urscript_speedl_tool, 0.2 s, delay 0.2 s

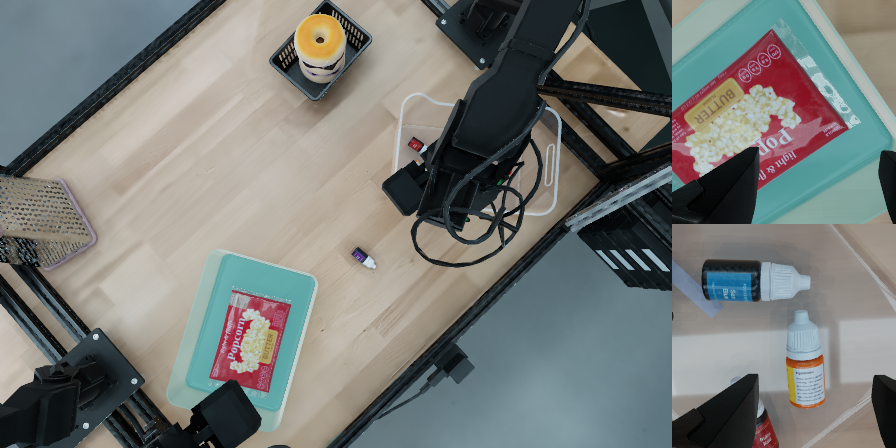R 159 633 141, 0 100 3, -78 2 -62, 39. L -166 526 -216, 9 100 -2, -80 6 -60, 41. Camera 699, 1 100 8, 100 -1 0

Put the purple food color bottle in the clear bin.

speedl(in_tool([0.003, 0.003, 0.006, -0.01, 0.01, 0.00]), a=5) # right
rq_move(126) # right
speedl(in_tool([0.000, 0.000, 0.000, 0.00, 0.00, 0.00]), a=5) # left
rq_move(122) # left
